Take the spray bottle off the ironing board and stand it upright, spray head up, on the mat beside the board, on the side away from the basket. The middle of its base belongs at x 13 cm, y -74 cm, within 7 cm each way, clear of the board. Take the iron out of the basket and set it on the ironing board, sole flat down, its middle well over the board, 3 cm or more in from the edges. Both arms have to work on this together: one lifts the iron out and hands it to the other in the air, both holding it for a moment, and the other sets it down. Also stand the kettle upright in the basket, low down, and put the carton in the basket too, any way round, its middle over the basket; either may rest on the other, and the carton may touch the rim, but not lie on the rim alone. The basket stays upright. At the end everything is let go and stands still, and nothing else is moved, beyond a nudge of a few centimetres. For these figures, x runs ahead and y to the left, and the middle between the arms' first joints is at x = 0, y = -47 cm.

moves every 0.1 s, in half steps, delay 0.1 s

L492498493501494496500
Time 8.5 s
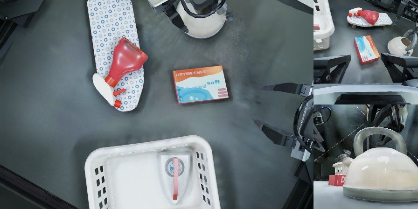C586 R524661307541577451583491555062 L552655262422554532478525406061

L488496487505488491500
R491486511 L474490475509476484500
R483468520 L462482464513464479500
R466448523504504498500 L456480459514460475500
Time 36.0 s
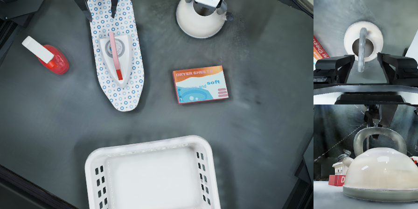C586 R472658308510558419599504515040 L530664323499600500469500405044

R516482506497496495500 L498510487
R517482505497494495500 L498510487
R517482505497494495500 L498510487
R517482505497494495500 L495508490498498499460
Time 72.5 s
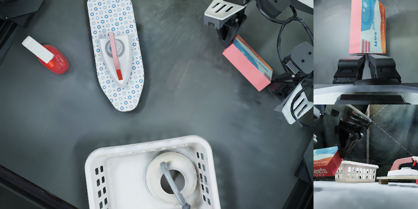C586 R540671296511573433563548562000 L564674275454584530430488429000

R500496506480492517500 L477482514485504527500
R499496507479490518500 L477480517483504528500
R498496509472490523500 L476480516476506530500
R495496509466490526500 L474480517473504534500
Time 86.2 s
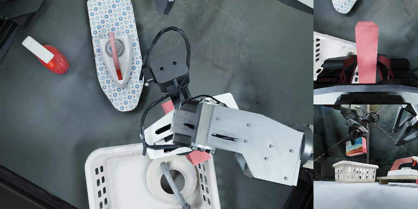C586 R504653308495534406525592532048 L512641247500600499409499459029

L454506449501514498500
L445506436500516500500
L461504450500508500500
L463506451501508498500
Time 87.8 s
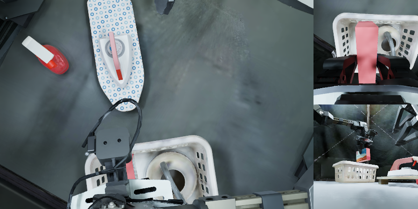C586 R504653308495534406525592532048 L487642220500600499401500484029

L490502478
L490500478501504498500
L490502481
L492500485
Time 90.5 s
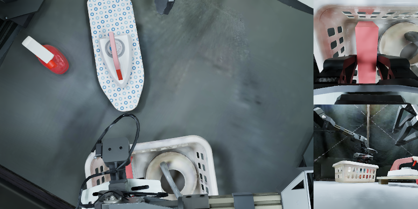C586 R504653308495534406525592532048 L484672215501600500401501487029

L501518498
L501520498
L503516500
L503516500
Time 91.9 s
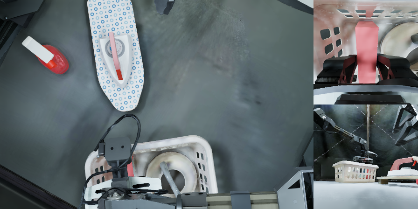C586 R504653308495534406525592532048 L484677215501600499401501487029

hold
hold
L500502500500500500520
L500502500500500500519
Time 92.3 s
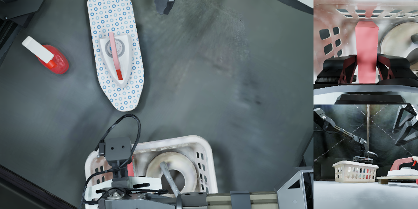C586 R504653308495534406525592532048 L484677215501600499401501487032

L500500500500500500512
hold
hold
hold
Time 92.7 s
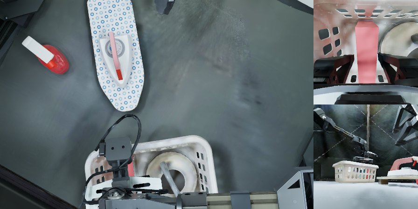C586 R504653308495534406525592532048 L484678215501600499401501487047

hold
L500478500
L500456500
L497410500
L493372499
L492348501499502507500
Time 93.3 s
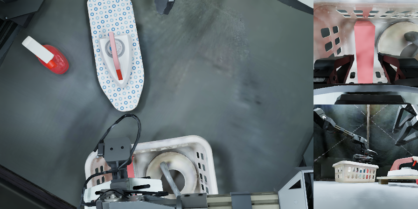C586 R504653308495534406525592532048 L485672215504600499401504487047

L493340499501502508500
L529364504499500507500
L564392509500500506500
L581430510
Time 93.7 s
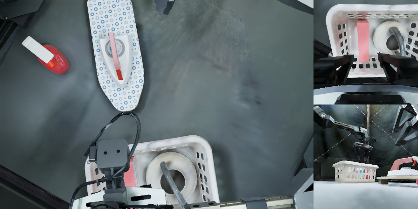C586 R504653308495534406525592532048 L488650215503600499401503487047

L586460511
L586480511
L559486509
L557486510
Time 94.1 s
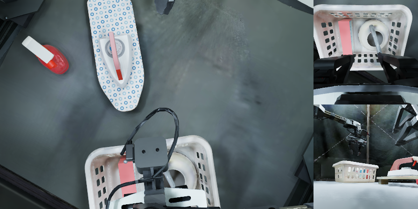C586 R504653308495534406525592532048 L502644217502600499401502487047

L567490511
L579490513
L556492512
L555492511
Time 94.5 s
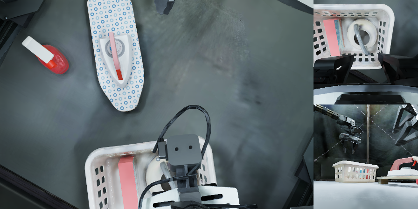C586 R504653308495534406525592532048 L514643218502600499401502487047

L557494510
L557492510
L549496511
L540498509
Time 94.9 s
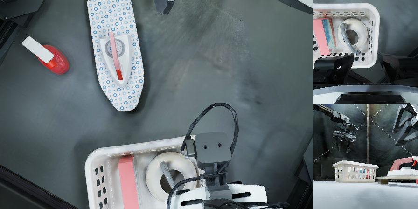C586 R504653308495534406525592532048 L523643218501600500401501487047

L523500507
L517500507
L517500507
L517498507
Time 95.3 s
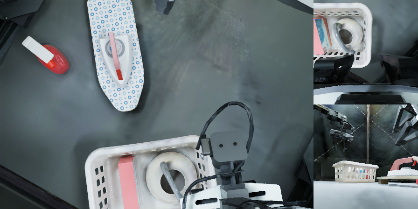C586 R504653308495534406525592532048 L528642219501600500401501487047

L517498507
L517500507
L517500507
L513500506
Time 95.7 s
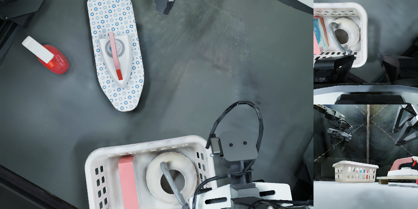C586 R504653308495534406525592532048 L532642219501600499401501487047

L506502508
L502502507
L500500506
L499500507
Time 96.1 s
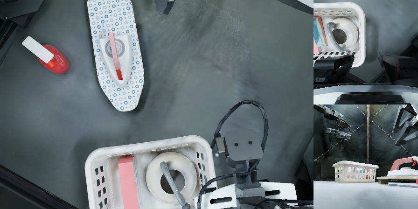C586 R504653308495534406525592532048 L533642219501600499401501487047

L499502507
L500502506
hold
hold
hold
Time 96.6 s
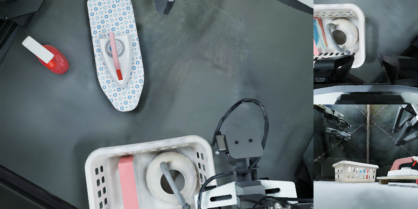C586 R504653308495534406525592532048 L533642220501600499401501487047

hold
hold
hold
hold
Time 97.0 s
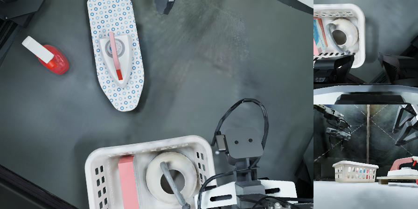C586 R504653308495534406525592532048 L533642220501600499401501487047

hold
hold
hold
hold
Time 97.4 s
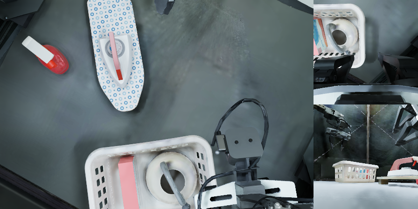C586 R504653308495534406525592532048 L533642220501600499401501487047

hold
hold
hold
hold
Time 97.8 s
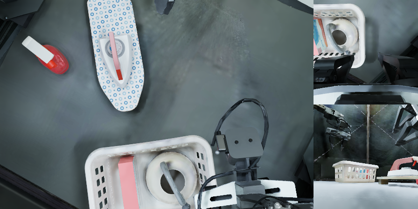C586 R504653308495534406525592532048 L533642220501600499401501487047

done
